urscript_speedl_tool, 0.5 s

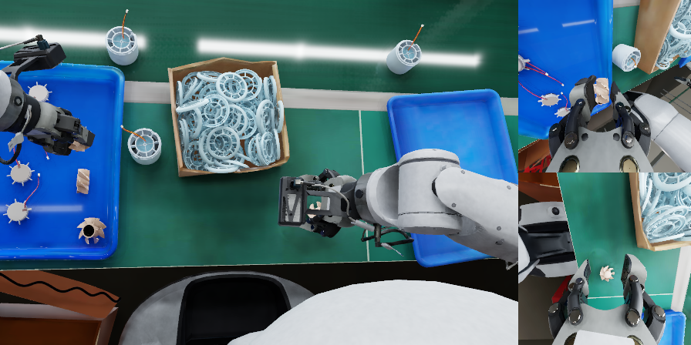R 216 767 102, -46 89 3, 5 -1 100, 57. L -146 775 202, 49 87 -3, 87 -49 -5, 23. Camera 863, 18 96 20, 98 -19 0

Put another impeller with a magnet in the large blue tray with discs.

speedl(in_tool([-0.076, 0.003, 0.005, 0.00, -0.08, 0.00]), a=5) # right
rq_move(135) # right
speedl(in_tool([0.007, -0.045, 0.046, 0.03, -0.01, 0.00]), a=5) # left
rq_move(255) # left
